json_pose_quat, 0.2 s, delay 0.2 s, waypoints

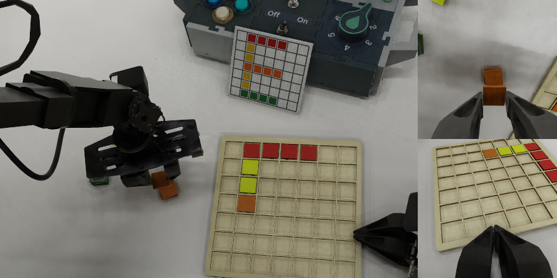R 190 -93 18, 23 81 -54, 96 -28 -1, 0. L 257 192 60, 0 0 -100, 25 -97 -1, 22. Camera 0 4 729, 42 16 -89, 7 -99 -14
{"right": {"position": [0.190, -0.093, 0.018], "rotation": [0.291, -0.705, -0.524, -0.379], "gripper": 0.000}, "left": {"position": [0.257, 0.192, 0.060], "rotation": [0.003, -0.992, -0.124, 0.002], "gripper": 0.022}}

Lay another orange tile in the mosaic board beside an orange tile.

{"right": {"position": [0.190, -0.093, 0.016], "rotation": [0.286, -0.710, -0.523, -0.373]}, "left": {"position": [0.257, 0.192, 0.065], "rotation": [0.000, -0.992, -0.124, -0.003], "gripper": 0.014}}
